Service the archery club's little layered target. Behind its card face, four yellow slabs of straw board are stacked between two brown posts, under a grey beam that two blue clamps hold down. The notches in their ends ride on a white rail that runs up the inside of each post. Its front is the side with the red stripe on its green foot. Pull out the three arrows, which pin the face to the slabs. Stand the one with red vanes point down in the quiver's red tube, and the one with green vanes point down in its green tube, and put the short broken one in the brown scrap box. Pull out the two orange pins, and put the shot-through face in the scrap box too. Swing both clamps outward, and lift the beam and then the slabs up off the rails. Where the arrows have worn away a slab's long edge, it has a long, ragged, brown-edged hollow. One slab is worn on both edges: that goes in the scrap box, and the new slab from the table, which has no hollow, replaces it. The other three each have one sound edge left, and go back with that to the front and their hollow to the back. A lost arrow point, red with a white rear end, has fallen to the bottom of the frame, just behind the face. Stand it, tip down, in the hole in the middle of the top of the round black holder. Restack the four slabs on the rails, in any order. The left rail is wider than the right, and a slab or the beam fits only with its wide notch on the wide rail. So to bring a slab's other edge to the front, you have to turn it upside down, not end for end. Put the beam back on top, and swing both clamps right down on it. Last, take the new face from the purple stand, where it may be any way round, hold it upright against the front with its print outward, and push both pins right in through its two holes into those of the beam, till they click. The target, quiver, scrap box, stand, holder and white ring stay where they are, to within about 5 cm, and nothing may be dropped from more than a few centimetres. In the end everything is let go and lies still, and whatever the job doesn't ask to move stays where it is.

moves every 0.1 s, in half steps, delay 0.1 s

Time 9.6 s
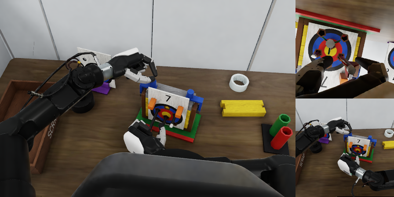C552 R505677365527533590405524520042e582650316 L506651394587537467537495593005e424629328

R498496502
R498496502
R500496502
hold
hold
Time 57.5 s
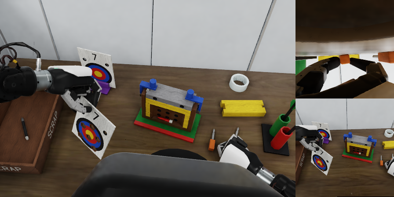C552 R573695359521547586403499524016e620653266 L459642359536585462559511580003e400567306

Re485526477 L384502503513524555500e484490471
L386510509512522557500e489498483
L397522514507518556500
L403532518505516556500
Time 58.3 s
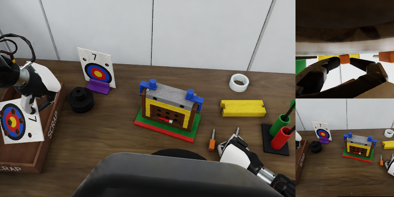C552 R574695359521547586403499524016e618657263 L420649364458586472557549566003e401565306

L455556511496510540500e523530543
L460562508496510538500e523538545
L478580501495506522500
Re489514491 L496592496496502508500
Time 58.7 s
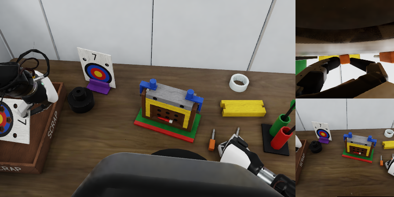C552 R574695359521547586403499524016e617658262 L411657367437573474546562563003e405568313

Re489514491 L502586494
L498574494
L498542496
L498518498
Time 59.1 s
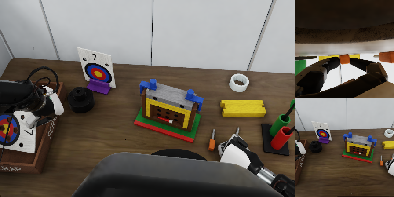C552 R574695359521547586403499524016e616659261 L411673366435571473545565562003e407578319

hold
hold
hold
hold
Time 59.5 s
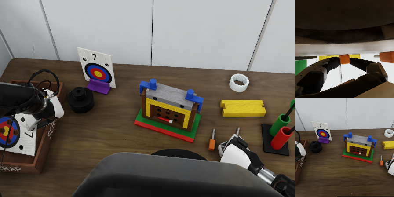C552 R574695359521547586403499525016e616659261 L410674366434570473544565562003e408579320

hold
hold
L504490502498516496500
L506480502498532492500
L506476500498538492500
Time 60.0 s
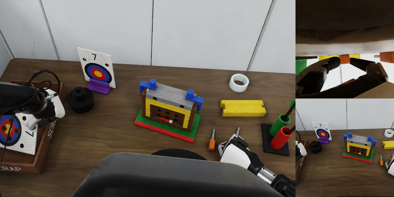C552 R574695359521547586403499525016e616660261 L412674367433571478550565557003e407578319

L500474500498536494500
L496478498498540496500
L494480498498544498500
L484484499500550502500
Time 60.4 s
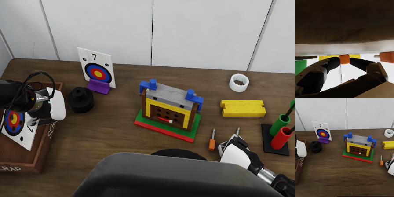C552 R574695359521547586403499525016e616660261 L413670368432573498567563539003e404575315

L476490497502554506500
L468498500503556510500
L462506502505556512500
L454518509507554514500
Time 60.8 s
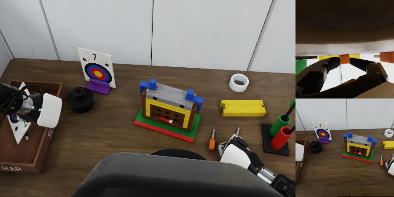C552 R574695359521547586403499525016e616660261 L411667370433569529574567511003e401574311

L448528509507552518500e488518497
L447534513509548519500e490526503
L449536515509544517500
L453536515507540518500
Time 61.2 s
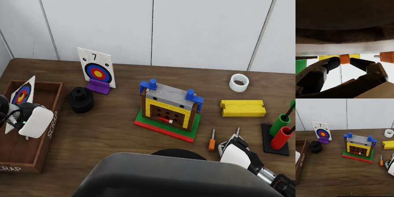C552 R574695359521547586403499525016e616660261 L403671373442557558565576490003e398577311

L455536513505534518500
L465536510501532518500e488540503
L470534508499532516500e488542501
L480538505501522510500
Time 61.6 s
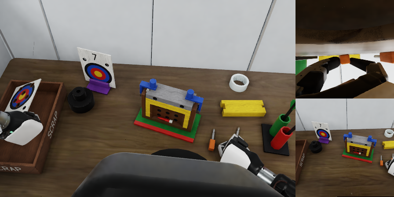C552 R574695359521547586403499525016e616660261 L396677375453548574549584477003e397584312

L484542505500514508500
L494530500500506504500
L498514500
hold
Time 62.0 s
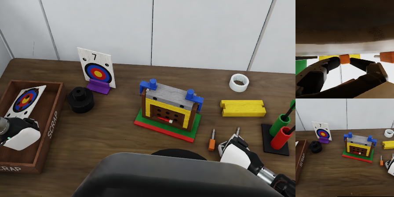C552 R574695359521547586403499525016e616660261 L394683376458547578543586472003e396589313

hold
hold
R500500500502500500540 L500498502500500500537
R500500500502500500540 L500498500500500500537
